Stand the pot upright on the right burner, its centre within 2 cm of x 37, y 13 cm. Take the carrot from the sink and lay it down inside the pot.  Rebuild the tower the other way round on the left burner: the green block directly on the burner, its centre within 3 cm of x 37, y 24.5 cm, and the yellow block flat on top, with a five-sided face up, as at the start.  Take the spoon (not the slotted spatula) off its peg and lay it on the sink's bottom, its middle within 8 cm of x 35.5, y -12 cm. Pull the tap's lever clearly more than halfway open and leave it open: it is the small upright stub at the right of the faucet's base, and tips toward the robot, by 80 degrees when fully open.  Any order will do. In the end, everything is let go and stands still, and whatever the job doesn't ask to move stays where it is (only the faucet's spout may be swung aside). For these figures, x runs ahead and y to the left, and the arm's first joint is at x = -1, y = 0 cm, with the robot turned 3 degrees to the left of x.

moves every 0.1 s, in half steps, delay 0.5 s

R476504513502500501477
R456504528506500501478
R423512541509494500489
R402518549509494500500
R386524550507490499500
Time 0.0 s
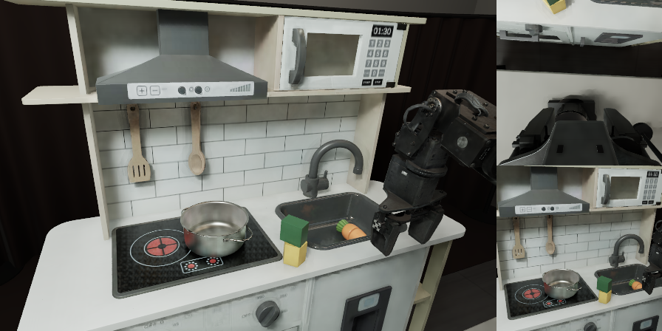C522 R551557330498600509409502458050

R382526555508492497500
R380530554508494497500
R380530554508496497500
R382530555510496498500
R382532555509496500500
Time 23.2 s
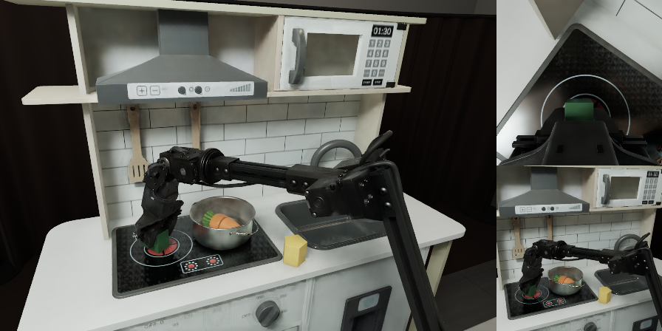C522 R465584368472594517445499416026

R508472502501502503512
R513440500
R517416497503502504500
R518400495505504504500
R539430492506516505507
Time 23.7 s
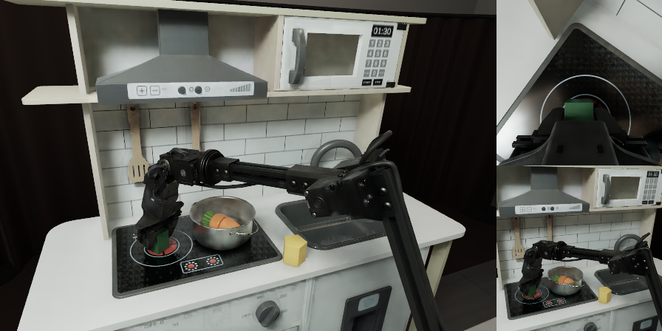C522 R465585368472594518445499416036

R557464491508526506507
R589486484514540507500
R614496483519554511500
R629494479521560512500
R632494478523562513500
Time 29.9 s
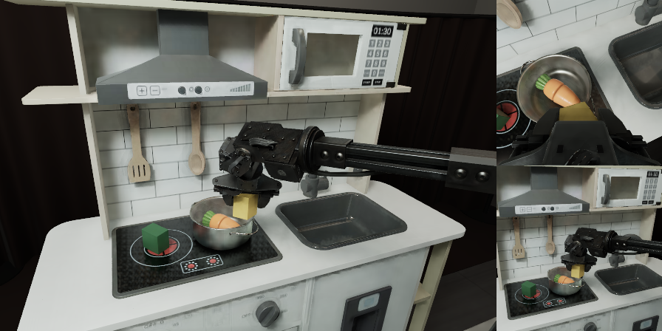C522 R500562365499579562400497502038

R460560510499498493490
R489564510
R500548509
R503536508
R501522507
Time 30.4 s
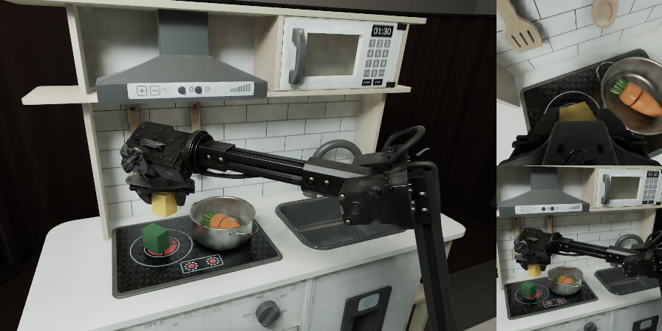C522 R470565368496579561400497497038

R502514505
R501512507
R501510507
R501510507
R501510507
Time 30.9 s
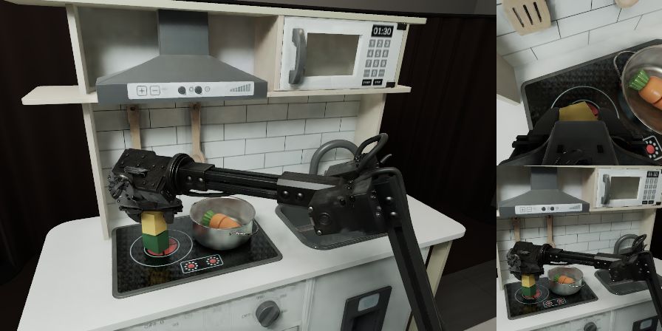C522 R466574368497579561400499497038

R500508504
R501506503
R502506501
R500504500
R500504500
hold
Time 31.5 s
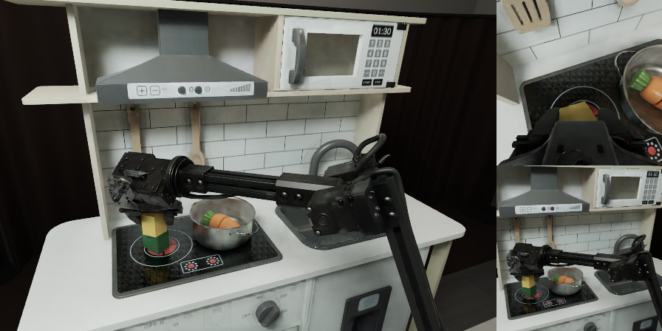C522 R466574368497579561400499496038

R500502500498500499514
R500502500498500499513
R500474482500500500509
R498438466500500504500
R503418470505496504486
R503396475508494506486
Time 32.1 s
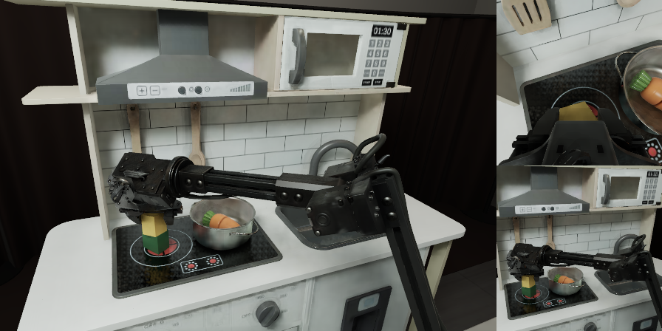C522 R466574369497579561400499496040

R520390518521490508492
R531390556531486510500
R548422586541480512500
R566460610550478512500
R573486603545482508500
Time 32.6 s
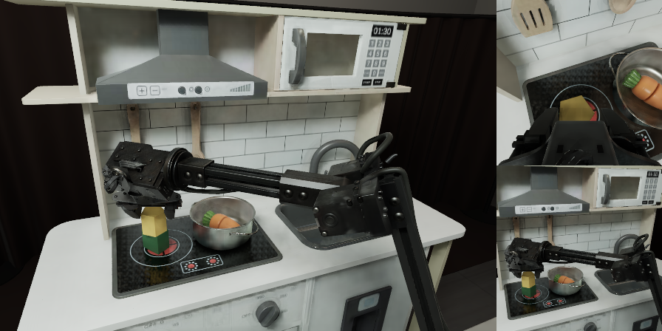C522 R467567365498578562400501496040

R564494590540486510500
R546494563527490508500
R535494543517494506500
R518488522511498505500
R514488507
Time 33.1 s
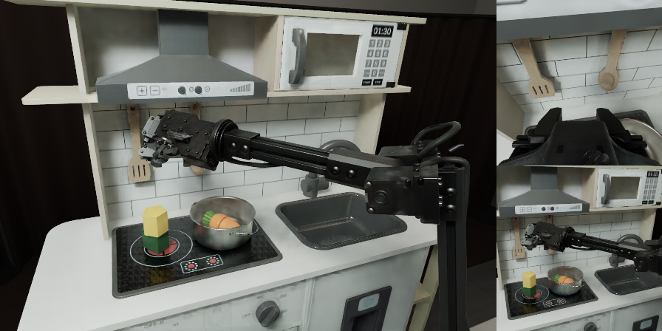C522 R473552382478554582403499475035

R506486501
R506486501
R506484501
R506486501
R504488502
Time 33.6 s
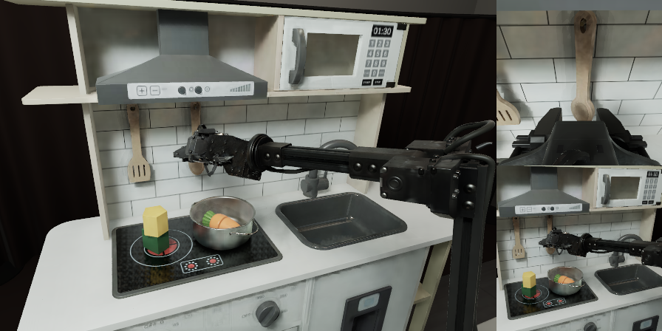C522 R481553394469537587406500467035

R502494501
R502496501
hold
hold
hold
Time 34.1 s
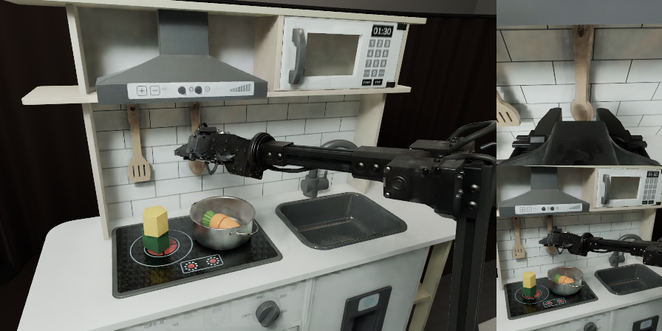C522 R481552394469537588406499467035

hold
R491502520
R482504543
R482510547
R484524543
R487520533
R488516525
R493514514496500498471
R497512507496500498471
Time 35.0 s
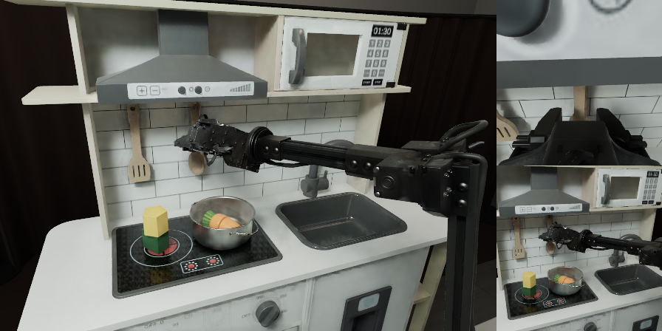C522 R480550398469534589406499467035

R496510503498500499485
R496510503498500499491
R496510503498500499491
R496512503497500501491
R499504488
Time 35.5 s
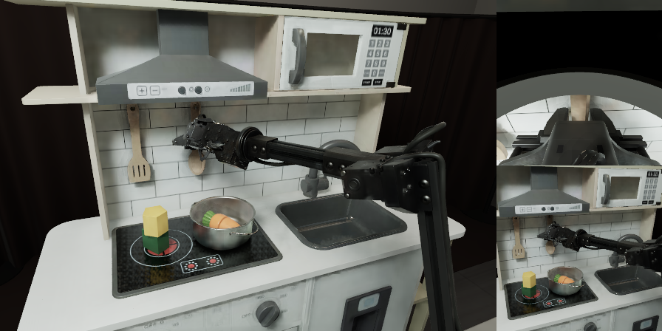C522 R478551404469535588405499468019

R499500478498500499490
R501496470
R503498466
R504500453
R509500447
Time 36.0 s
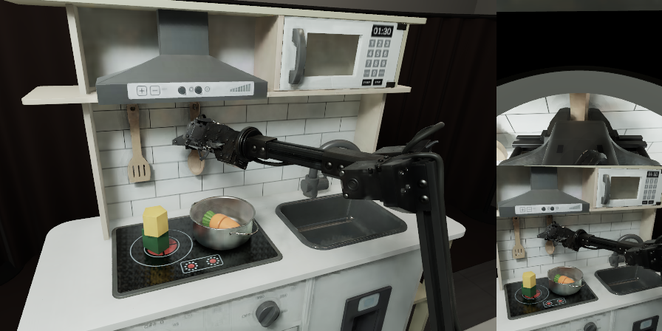C522 R478551405469535588405499467016

R508496451
R507494461
R505488476
R500490487
R499492493
